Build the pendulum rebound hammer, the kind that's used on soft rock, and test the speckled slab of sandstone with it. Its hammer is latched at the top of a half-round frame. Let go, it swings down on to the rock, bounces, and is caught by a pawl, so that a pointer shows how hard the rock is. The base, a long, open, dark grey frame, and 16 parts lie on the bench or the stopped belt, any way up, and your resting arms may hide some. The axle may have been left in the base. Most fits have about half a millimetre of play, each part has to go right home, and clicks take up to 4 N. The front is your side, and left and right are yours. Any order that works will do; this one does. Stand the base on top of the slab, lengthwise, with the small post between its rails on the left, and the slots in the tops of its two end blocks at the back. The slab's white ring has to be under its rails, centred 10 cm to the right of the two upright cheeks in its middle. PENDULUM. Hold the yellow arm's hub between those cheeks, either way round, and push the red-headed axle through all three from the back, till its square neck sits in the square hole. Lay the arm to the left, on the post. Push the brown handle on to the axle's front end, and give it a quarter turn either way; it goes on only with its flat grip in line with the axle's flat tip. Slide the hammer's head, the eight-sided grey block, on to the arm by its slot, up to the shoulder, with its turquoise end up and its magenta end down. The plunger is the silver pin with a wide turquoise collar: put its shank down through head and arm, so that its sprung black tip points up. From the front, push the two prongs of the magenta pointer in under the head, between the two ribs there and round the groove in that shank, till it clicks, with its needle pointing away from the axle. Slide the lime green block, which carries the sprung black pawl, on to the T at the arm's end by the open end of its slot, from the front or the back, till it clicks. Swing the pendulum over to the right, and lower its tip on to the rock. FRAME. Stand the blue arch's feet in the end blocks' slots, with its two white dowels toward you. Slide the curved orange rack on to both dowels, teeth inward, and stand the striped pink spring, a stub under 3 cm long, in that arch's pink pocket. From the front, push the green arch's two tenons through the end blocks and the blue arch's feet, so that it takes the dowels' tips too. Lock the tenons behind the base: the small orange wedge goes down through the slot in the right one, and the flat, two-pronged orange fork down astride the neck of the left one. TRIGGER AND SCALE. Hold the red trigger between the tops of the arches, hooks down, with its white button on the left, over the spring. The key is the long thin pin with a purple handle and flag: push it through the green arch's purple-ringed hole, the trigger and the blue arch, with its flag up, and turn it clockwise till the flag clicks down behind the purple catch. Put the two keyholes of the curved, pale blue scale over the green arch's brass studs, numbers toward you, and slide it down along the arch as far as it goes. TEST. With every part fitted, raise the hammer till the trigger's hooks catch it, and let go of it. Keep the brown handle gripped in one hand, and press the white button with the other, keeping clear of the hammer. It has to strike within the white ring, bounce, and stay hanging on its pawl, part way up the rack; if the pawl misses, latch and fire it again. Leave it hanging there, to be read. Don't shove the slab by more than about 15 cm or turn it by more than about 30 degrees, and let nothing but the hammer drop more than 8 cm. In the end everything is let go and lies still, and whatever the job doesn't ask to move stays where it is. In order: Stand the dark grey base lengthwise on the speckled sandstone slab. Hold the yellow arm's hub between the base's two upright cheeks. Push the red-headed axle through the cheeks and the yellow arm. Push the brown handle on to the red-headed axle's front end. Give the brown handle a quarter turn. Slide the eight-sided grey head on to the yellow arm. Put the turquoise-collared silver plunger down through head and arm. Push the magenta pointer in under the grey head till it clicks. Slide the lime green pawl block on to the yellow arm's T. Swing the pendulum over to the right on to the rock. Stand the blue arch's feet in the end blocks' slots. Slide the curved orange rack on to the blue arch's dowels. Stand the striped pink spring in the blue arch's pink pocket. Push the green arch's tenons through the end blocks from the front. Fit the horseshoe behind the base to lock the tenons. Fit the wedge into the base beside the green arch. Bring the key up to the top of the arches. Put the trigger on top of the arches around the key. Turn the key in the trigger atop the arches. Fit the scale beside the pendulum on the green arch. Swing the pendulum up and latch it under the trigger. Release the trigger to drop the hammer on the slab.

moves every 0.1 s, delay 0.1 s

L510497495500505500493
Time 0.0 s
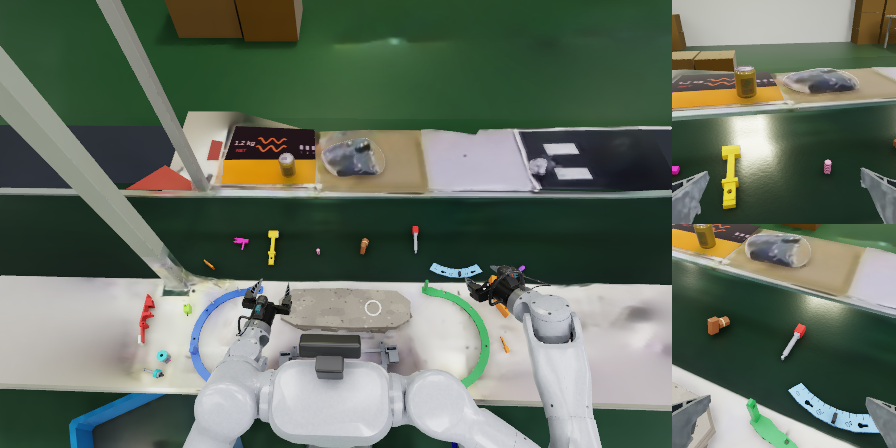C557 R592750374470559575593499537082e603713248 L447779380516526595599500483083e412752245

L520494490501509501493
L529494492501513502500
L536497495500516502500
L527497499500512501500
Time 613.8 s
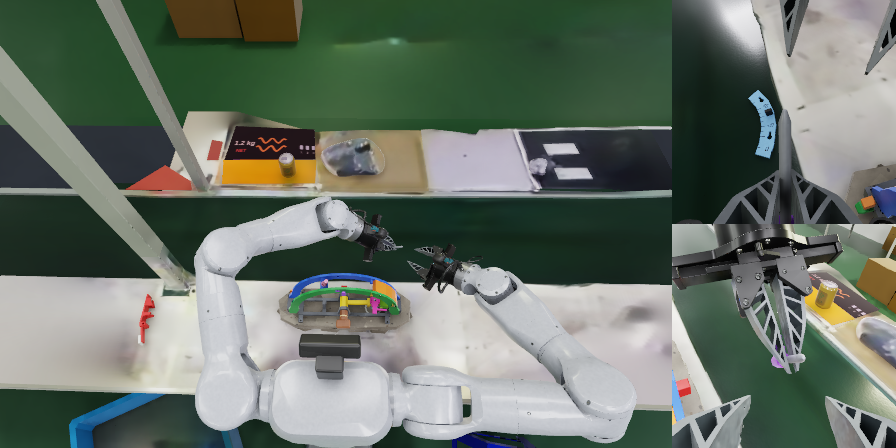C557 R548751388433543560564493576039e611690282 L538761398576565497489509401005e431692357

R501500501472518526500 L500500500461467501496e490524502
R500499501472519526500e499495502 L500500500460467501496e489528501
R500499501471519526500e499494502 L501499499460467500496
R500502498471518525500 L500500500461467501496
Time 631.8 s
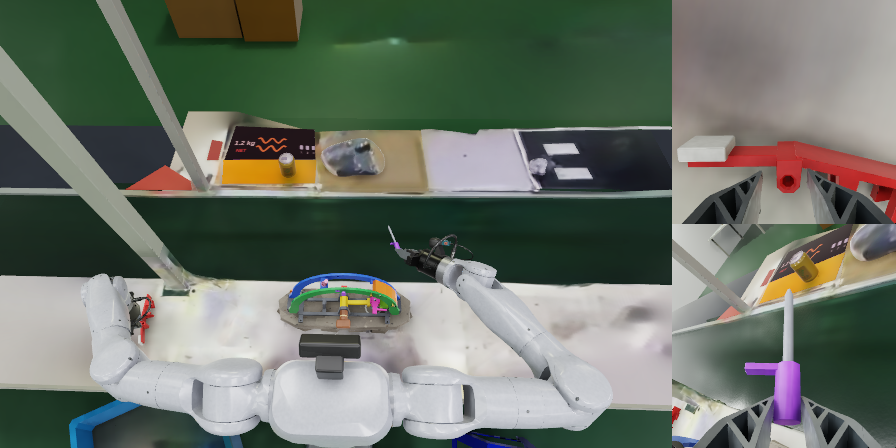C557 R539757396433542561570563534012e613710288 L331817361497600497473502596024e377724304

L500504500500500499476e503509500
L500502500500500499476e502508499
L502502501501499499488
L501502500500500500488
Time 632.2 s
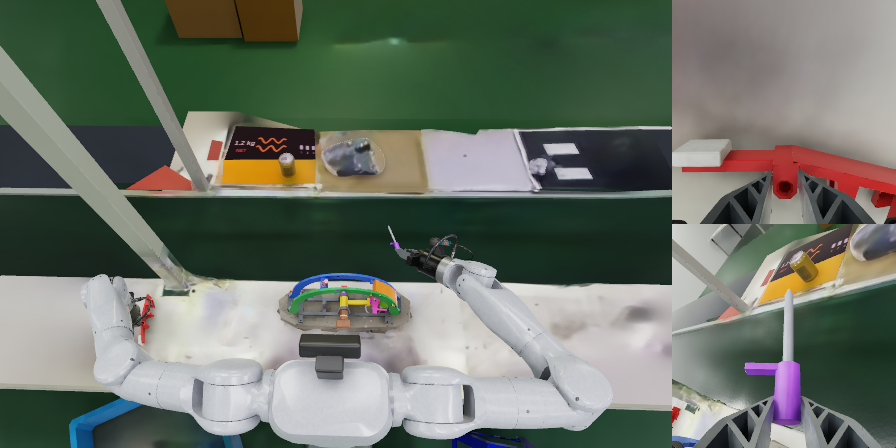C557 R539757396433542561570563534013e613710288 L331818361497600497473502596013e377726304

L501502499500500500488
L501502499
L501502499
L501502499
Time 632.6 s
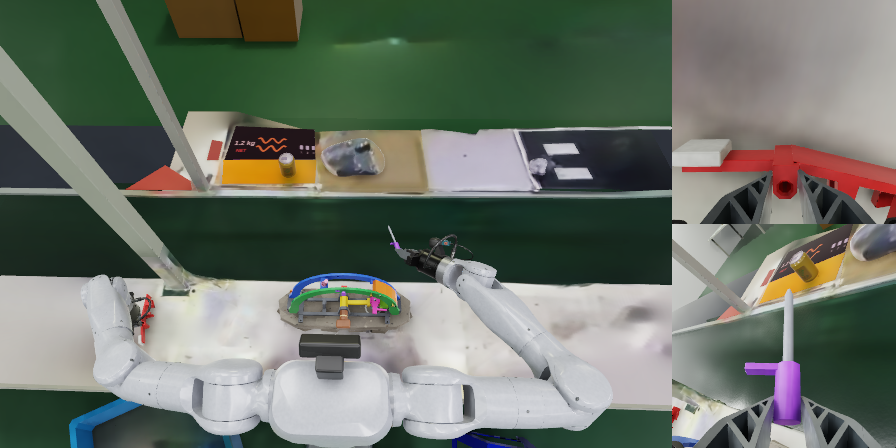C557 R539757396433542561570563534013e613710288 L331818361497600497473502596013e377726304

L501502499
L501502500
L501502500
L501502499
L501502499
L501502499
L501502499
L501502499
L501502499
L501502499
L501498499
L501494499
L504487493502503502490
L507482488505505503490
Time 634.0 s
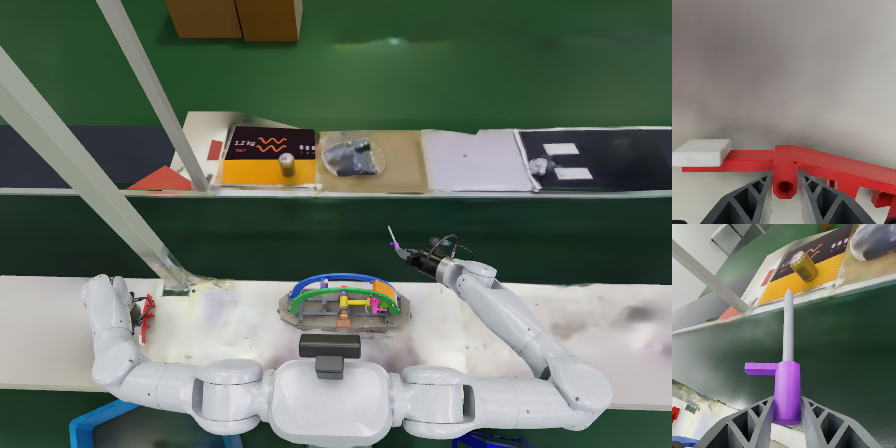C557 R539757396433542561570563534013e613710288 L333816362497600500473499596013e376723301

L508481477503509505490e488457463
L506489480502506505490
L513488477506508506490e506524437
L513486477507508506490e510533433
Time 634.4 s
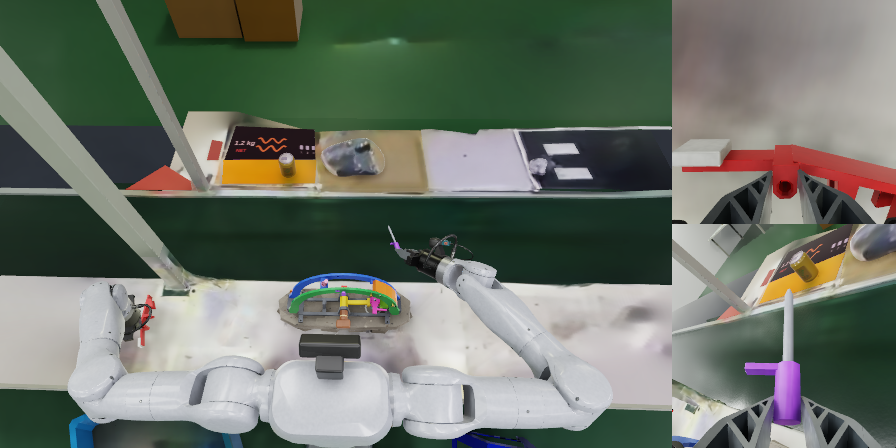C557 R539757396433542561570563534013e613710288 L337813358494600504482495598013e374718288

L515480468511509508490e518537416
L512472461513509512490e526531408
L506474464511506511490e524519425
L516483476509506509490e523510444
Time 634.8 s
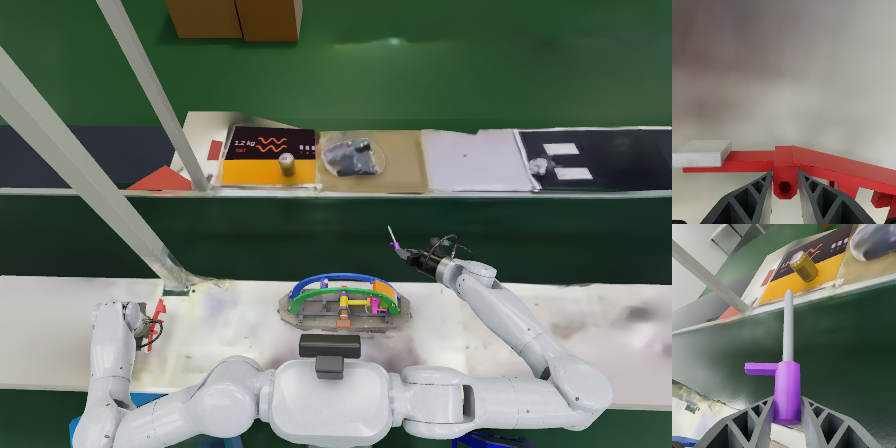C557 R539757396433542561570563534013e613710288 L343807348486597517495482598013e380727268

L530494491509509508490
L529499496507508505490
L528500498506507505490
L532500502507508507490
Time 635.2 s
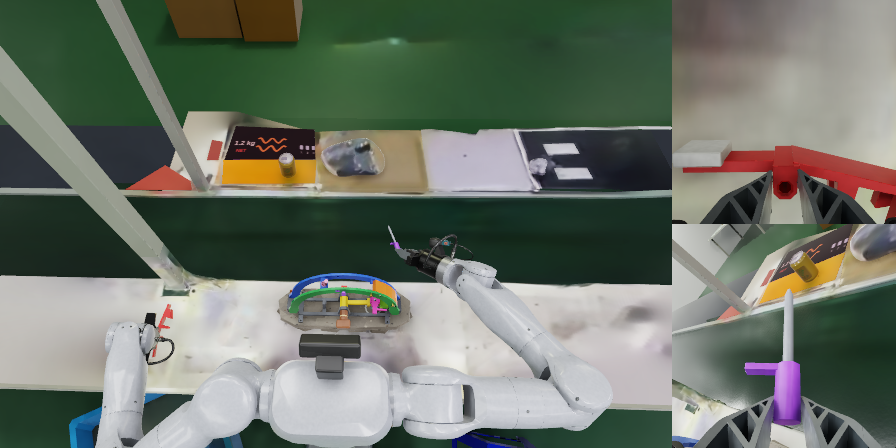C557 R539757396433542561570563534013e613710288 L353805346478593529508472596013e387730252

L533502502506507505490
L533503501505507506490
L535502502506508508490
L535503501505507506490
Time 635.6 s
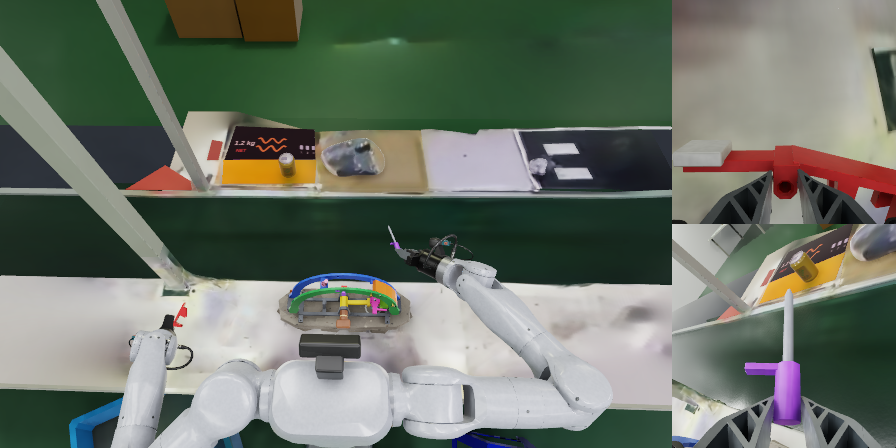C557 R539757396433542561570563534013e613710288 L366806348471587540522465591013e392730246

L534504501505507506490
L536503502506508508490
L534503501505507506490
L535503501505507506490e511505492
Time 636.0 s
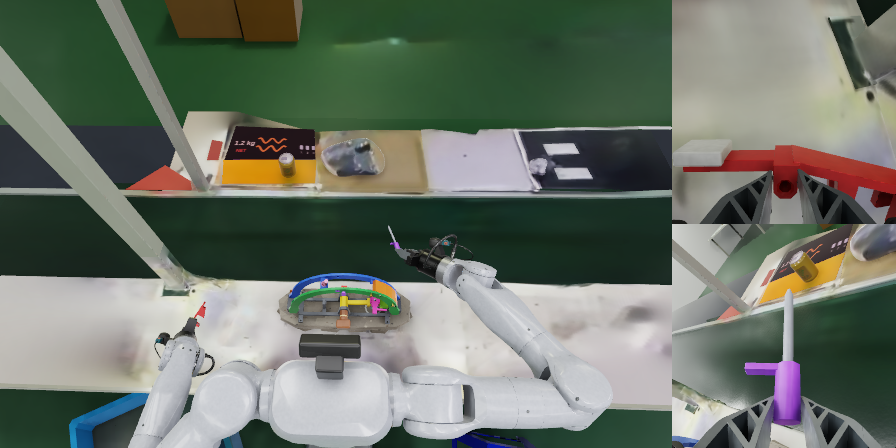C557 R539757396433542561570563534013e613710288 L378806349467580550534461585013e396730242

L537503502506507508490e511507493
L535503502505506506490
L534505506505507507490
L535505510506508510490
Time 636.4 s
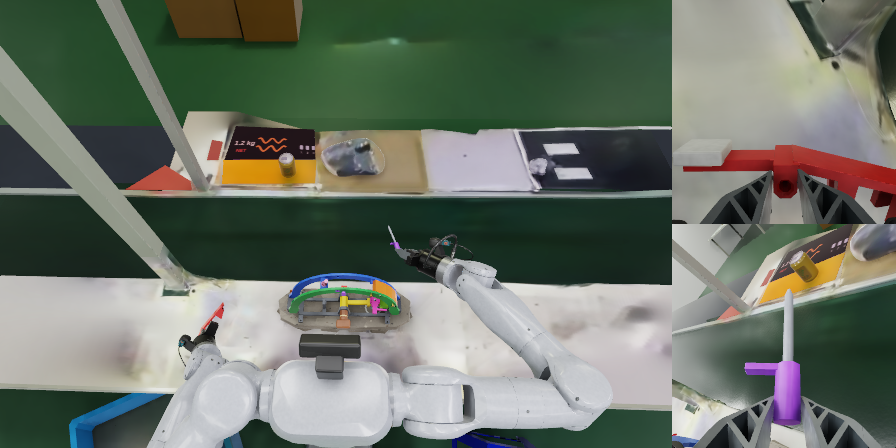C557 R539757396433542561570563534012e613710288 L390807350461571559547460579013e398733241

L530506508504506506490
L525509514504505507490
L523511523506506511490
L522511520505506507490
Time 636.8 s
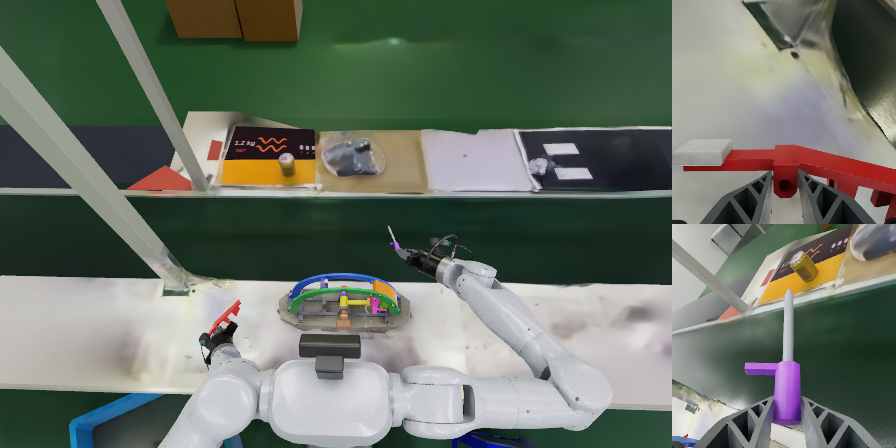C557 R539757396433542561570563534012e613710288 L400810356457560567559462571013e398739245

L517511518504504506490
L513510518504504508490
L513510517503503506490
L510508514503502505490
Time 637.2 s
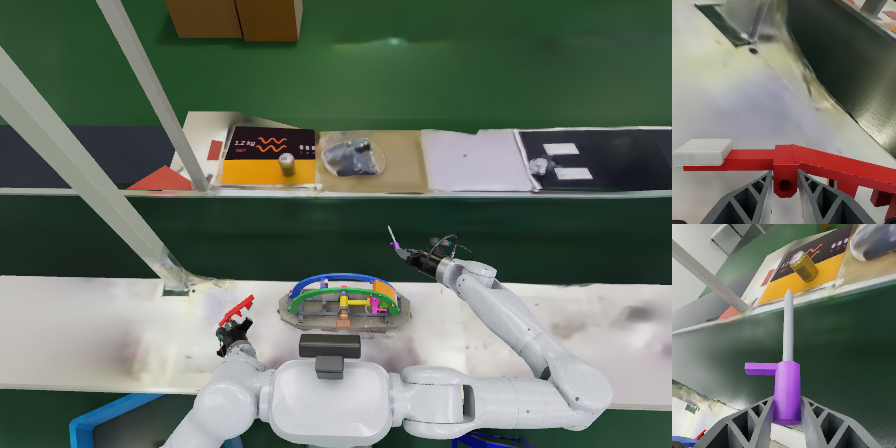C557 R539757396433542561570563534012e613710288 L406814363456552573567465566013e401748251

L507505510502502503490
L505506507501501503490
L504505507502501503490e508509503
L505505506501501502490
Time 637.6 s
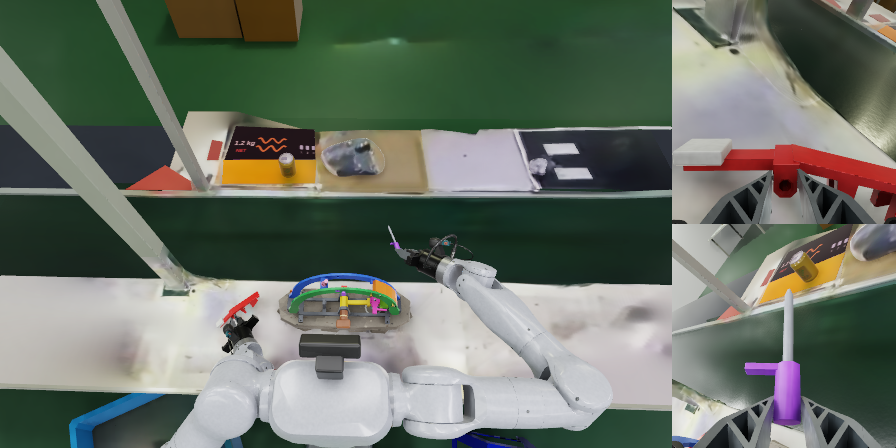C557 R539757396433542561570563534012e613710288 L408816366454548575570467564013e403753254

L504504505501501502490
L504504506501501502490
L504505505501501502490
L504503505
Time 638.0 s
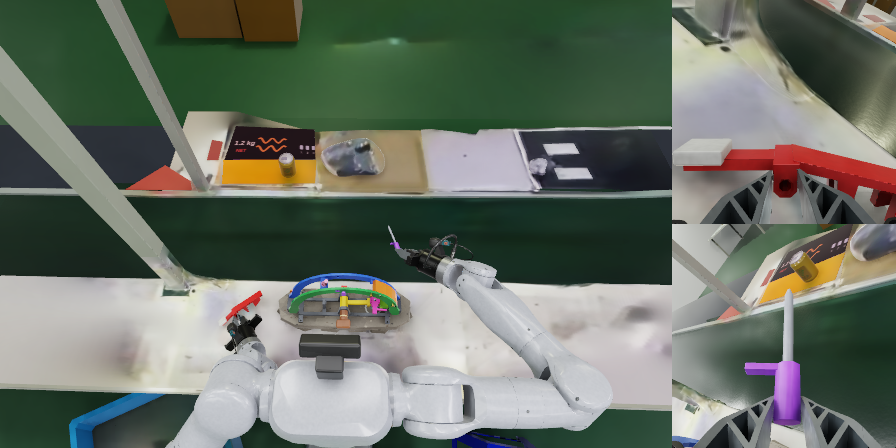C557 R539757396433542561570563534012e613710288 L409818368454546576572469562013e405755255

L503502503
L501500502
hold
hold
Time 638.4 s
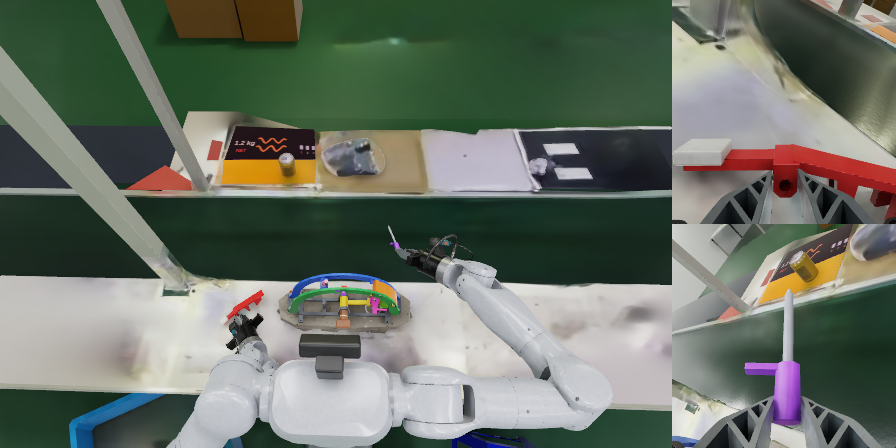C557 R539757396433542561570563534012e613710288 L410818369454546576572469562013e406756256

L501502500
L501504499500501499490
L501505499
L501505499
L501506499
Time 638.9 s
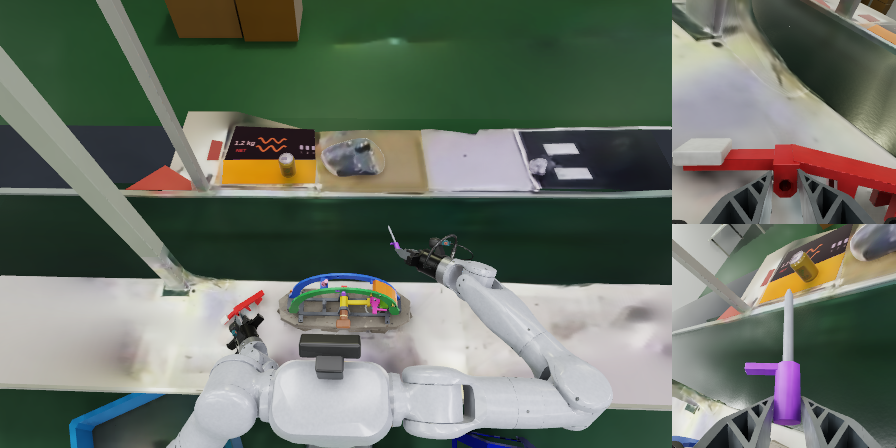C557 R539757396433542561570563534012e613710288 L410819369455545577572468561013e406756256

L502507498
L502507498
L502509498
L503510498
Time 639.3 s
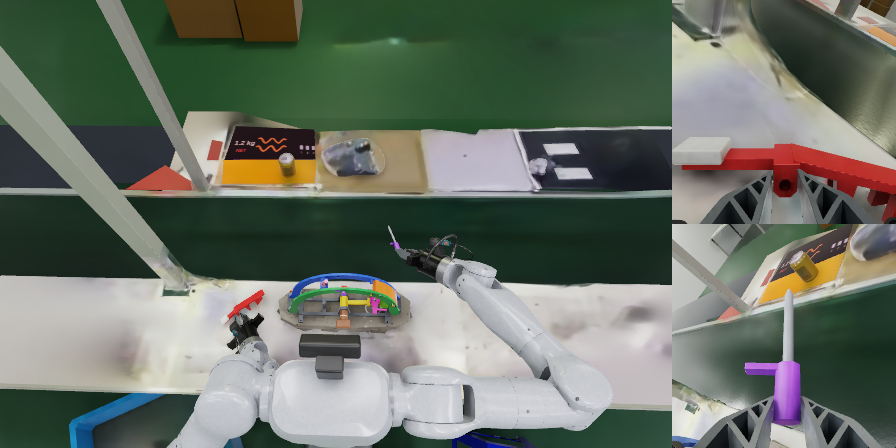C557 R539757396433542561570563534012e613710288 L410819370455544577572467561013e407757256

L503511497
L502511496498500499514
L502510494497500499513
L501507495498500500510
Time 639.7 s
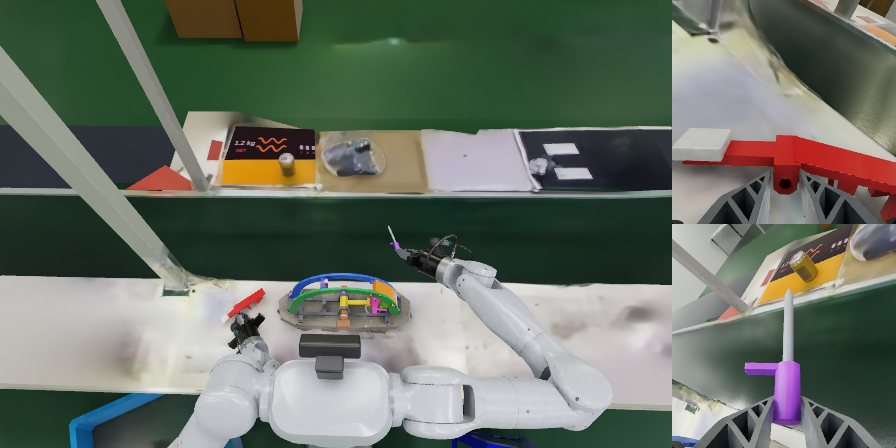C557 R539757396433542561570563534012e613710288 L411822369455546577572468562024e407758257

hold
hold
hold
L502500497
L503499495
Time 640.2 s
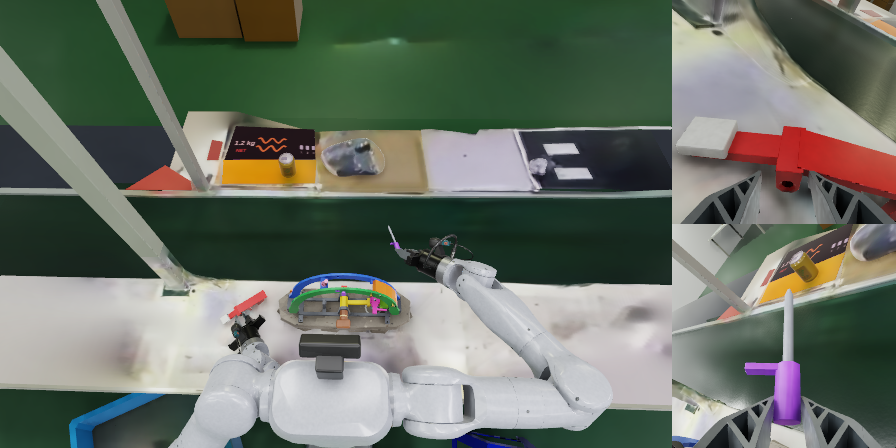C557 R539757396433542561570563534012e613710288 L411822369455546577572468562025e407758256

L504499493
L504499493
L503500495
hold
